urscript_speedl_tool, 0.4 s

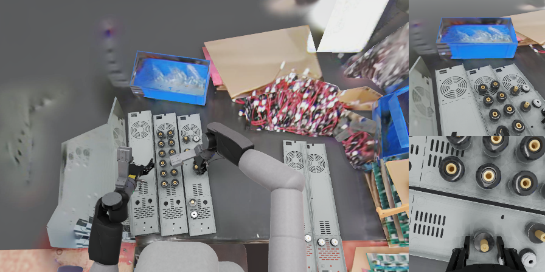R -53 1217 402, -25 97 -8, -29 0 96, 41. L -263 1088 388, 12 60 79, 99 -1 -15, 70. Camera 1245, -2 91 41, 100 2 0

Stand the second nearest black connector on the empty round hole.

speedl(in_tool([0.000, -0.001, 0.001, 0.00, 0.00, 0.00]), a=5) # right
rq_move(125) # right
speedl(in_tool([0.000, 0.000, 0.000, 0.00, 0.00, 0.00]), a=5) # left
rq_move(0) # left
